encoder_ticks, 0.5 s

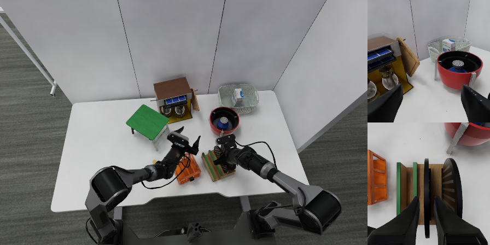R joints 32 75 -41 -12 36 21, 253 -178 135, 41 14 -90, 31 -95 0, 18. L joints -50 106 -48 -29 -42 22, 348 -35 178, 81 -53 -25, -56 -82 -6, 77. Camera -97 25 1035, 51 -4 -86, -6 -100 0
2414,2905,1587,1914,2461,2289,18,1485,3251,1497,1719,1571,2299,77

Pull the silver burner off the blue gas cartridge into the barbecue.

2423,2862,1566,1925,2535,2283,24,1485,3251,1497,1719,1571,2299,78
